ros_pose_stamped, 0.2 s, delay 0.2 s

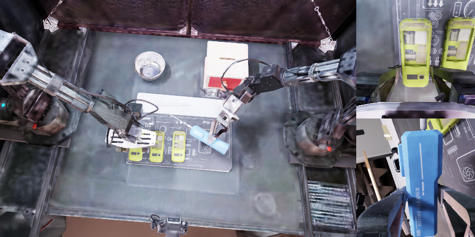R -54 -99 103, -69 55 -48, 37 -30 -88, 35. L -91 149 37, -1 -1 -100, 2 -100 1, 46. Camera -293 4 865, 37 1 -93, 7 -100 2
right_pose: {position: {x: -0.0544, y: -0.0990, z: 0.1032}, orientation: {x: -0.774, y: -0.374, z: 0.222, w: 0.460}}
right_gripper: {position: 0.0350}
left_pose: {position: {x: -0.0914, y: 0.1487, z: 0.0371}, orientation: {x: 1.000, y: 0.012, z: -0.003, w: 0.005}}
left_gripper: {position: 0.0462}

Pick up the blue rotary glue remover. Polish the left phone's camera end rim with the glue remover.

right_pose: {position: {x: -0.0544, y: -0.0990, z: 0.1032}, orientation: {x: -0.774, y: -0.374, z: 0.222, w: 0.461}}
right_gripper: {position: 0.0000}
left_pose: {position: {x: -0.0887, y: 0.1532, z: 0.0258}, orientation: {x: 1.000, y: 0.010, z: 0.001, w: -0.005}}
left_gripper: {position: 0.0012}
